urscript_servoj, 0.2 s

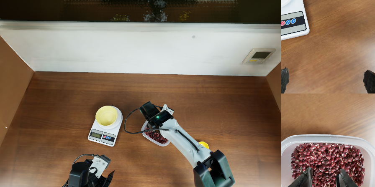R joints 35 109 84 -57 17 62, 353 -63 113, 29 -16 -94, -48 -88 0, 24. L joints -10 19 26 -59 12 15, 145 188 136, 56 -30 -77, -47 -88 1, 90. Camera 67 19 941, 50 2 -87, 4 -100 0
servoj([0.6073, 1.9092, 1.4704, -0.9905, 0.3017, 1.0899]) # right
rq_move(191) # right
servoj([-0.1662, 0.3282, 0.4572, -1.0283, 0.2153, 0.2691]) # left
rq_move(15) # left

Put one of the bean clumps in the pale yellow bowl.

servoj([0.5809, 1.9406, 1.4080, -0.8932, 0.2732, 1.0547]) # right
rq_move(209) # right
rq_move(13) # left
